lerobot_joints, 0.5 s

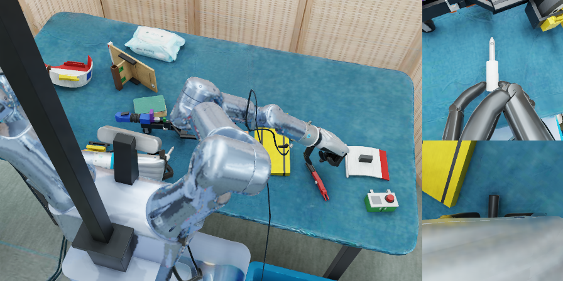R joints 108 -123 -88 -76 55 -7 -318, 382 -395 47, 1 25 -97, 56 -80 -20, 30, tips -8 97 115, -25 120 141, -25 80 84, -39 82 69, -57 80 62. L joints -38 -103 10 -77 111 58 90, 253 27 45, 50 -10 -86, -19 -98 1, 14, tips 24 95 109, 55 108 136, 46 80 85, 53 84 62, 67 80 48. Camera -353 -277 1058, 57 15 -80, 27 -96 1
{"right_j1.pos": 108.5, "right_j2.pos": -123.5, "right_j3.pos": -88.2, "right_j4.pos": -76.4, "right_j5.pos": 55.1, "right_j6.pos": -7.1, "right_j7.pos": -318.4, "right_grip.pos": 29, "right_thumb_x.pos": -7.8, "right_thumb_y.pos": 96.6, "right_thumb_z.pos": 115.2, "right_index_x.pos": -24.9, "right_index_y.pos": 119.8, "right_index_z.pos": 140.9, "right_middle_x.pos": -24.6, "right_middle_y.pos": 80.5, "right_middle_z.pos": 83.6, "right_ring_x.pos": -39.2, "right_ring_y.pos": 82.0, "right_ring_z.pos": 69.1, "right_little_x.pos": -56.7, "right_little_y.pos": 80.0, "right_little_z.pos": 61.6, "left_j1.pos": -37.8, "left_j2.pos": -102.7, "left_j3.pos": 10.1, "left_j4.pos": -77.0, "left_j5.pos": 111.2, "left_j6.pos": 57.7, "left_j7.pos": 90.3, "left_grip.pos": 14, "left_thumb_x.pos": 23.6, "left_thumb_y.pos": 95.2, "left_thumb_z.pos": 109.3, "left_index_x.pos": 54.5, "left_index_y.pos": 108.4, "left_index_z.pos": 136.4, "left_middle_x.pos": 46.2, "left_middle_y.pos": 79.9, "left_middle_z.pos": 84.7, "left_ring_x.pos": 53.1, "left_ring_y.pos": 84.2, "left_ring_z.pos": 61.8, "left_little_x.pos": 66.8, "left_little_y.pos": 80.2, "left_little_z.pos": 48.3}

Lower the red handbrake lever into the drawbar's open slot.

{"right_j1.pos": 104.5, "right_j2.pos": -129.4, "right_j3.pos": -92.9, "right_j4.pos": -68.6, "right_j5.pos": 41.9, "right_j6.pos": -10.8, "right_j7.pos": -298.4, "right_grip.pos": 34, "right_thumb_x.pos": -7.6, "right_thumb_y.pos": 96.8, "right_thumb_z.pos": 114.8, "right_index_x.pos": -24.8, "right_index_y.pos": 119.3, "right_index_z.pos": 140.7, "right_middle_x.pos": -24.6, "right_middle_y.pos": 80.5, "right_middle_z.pos": 83.6, "right_ring_x.pos": -39.2, "right_ring_y.pos": 82.0, "right_ring_z.pos": 69.1, "right_little_x.pos": -56.7, "right_little_y.pos": 80.0, "right_little_z.pos": 61.6, "left_j1.pos": -37.8, "left_j2.pos": -102.7, "left_j3.pos": 10.1, "left_j4.pos": -77.0, "left_j5.pos": 111.2, "left_j6.pos": 57.8, "left_j7.pos": 90.3, "left_grip.pos": 0, "left_thumb_x.pos": 23.6, "left_thumb_y.pos": 95.2, "left_thumb_z.pos": 109.3, "left_index_x.pos": 54.5, "left_index_y.pos": 108.3, "left_index_z.pos": 136.4, "left_middle_x.pos": 46.2, "left_middle_y.pos": 79.9, "left_middle_z.pos": 84.7, "left_ring_x.pos": 53.1, "left_ring_y.pos": 84.2, "left_ring_z.pos": 61.8, "left_little_x.pos": 66.8, "left_little_y.pos": 80.2, "left_little_z.pos": 48.3}
